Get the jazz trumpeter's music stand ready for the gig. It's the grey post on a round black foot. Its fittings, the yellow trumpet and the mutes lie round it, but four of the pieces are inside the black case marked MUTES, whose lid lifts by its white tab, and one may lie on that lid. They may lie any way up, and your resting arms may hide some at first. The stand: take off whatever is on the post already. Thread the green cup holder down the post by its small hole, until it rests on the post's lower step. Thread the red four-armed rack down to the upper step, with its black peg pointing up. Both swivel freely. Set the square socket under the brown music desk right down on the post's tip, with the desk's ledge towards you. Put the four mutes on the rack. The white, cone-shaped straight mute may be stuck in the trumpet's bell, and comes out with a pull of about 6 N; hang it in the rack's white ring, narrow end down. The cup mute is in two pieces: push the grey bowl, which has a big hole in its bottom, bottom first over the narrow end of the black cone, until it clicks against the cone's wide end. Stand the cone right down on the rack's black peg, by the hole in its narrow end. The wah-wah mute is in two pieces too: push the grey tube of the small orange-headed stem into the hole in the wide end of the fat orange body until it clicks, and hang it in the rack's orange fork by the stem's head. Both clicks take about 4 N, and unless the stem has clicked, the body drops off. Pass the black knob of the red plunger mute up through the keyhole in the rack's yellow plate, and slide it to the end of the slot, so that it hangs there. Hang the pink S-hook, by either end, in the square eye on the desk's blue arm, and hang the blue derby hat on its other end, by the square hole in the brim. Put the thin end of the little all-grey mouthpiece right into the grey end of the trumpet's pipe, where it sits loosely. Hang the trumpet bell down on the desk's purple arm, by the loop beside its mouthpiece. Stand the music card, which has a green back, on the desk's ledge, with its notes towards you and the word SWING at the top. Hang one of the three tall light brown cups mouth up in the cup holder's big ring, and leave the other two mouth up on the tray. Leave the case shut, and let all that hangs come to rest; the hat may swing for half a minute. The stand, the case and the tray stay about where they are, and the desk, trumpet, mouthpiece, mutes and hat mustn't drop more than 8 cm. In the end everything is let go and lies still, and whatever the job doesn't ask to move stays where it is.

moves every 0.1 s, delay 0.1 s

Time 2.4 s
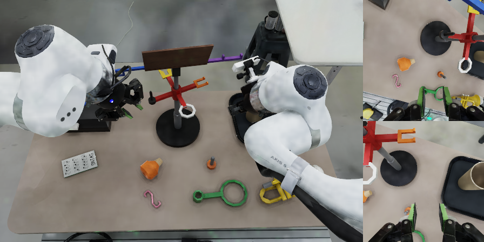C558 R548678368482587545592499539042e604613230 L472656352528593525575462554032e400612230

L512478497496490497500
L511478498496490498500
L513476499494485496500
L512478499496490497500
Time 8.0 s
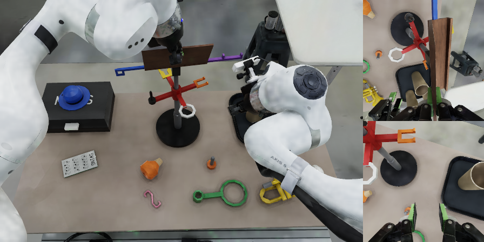C558 R548678368482587545592499539042e604613230 L503633384520591537487464593006e416618276

L501478501
L499475500499501500495
L496470500499502500495
L482481496498507502495
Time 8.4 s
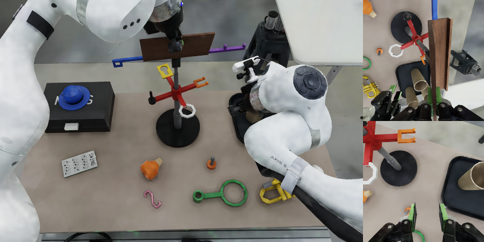C558 R548678368482587545592499539042e604613230 L503623384520591537488465593006e419621281

L472497494497512504495
L465505493496513504495
L467503491496513504495
L469503490496513504495
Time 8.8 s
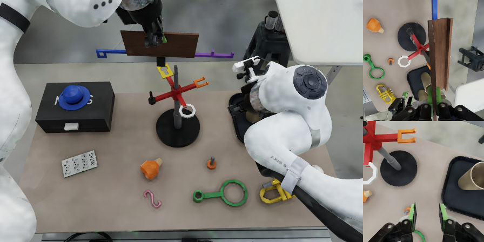C558 R548678368482587545592499539042e604613230 L489621381520594528508470595006e415620280

L468503492496513504495
L467503492496513503495
L468503491495513503495
R487498503 L468504491496513504495
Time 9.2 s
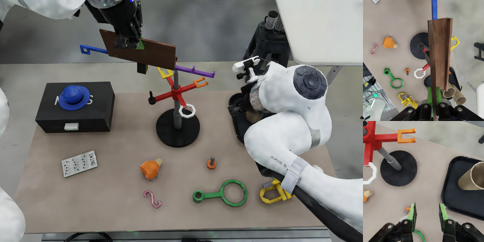C558 R548678368482587545592499539042e604613230 L477623378520596519525476594006e411618278

R473497505 L467503492496513504495
R464496508 L467503492496513504495
R467497509 L467503491496513504495
R469496509 L468502492496513503495
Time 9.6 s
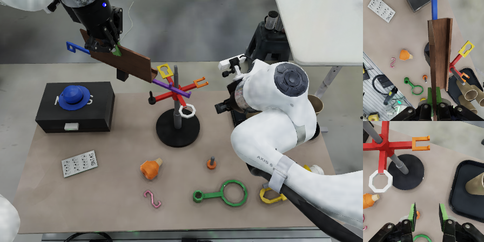C558 R537677370482587545592499539042e601612235 L463625375516598509544484588006e408617277

R468496508 L468502491496513503495
R470497508 L467502492496513504495
R473497508 L468502492496513504495
R476497507 L467502492496513504495
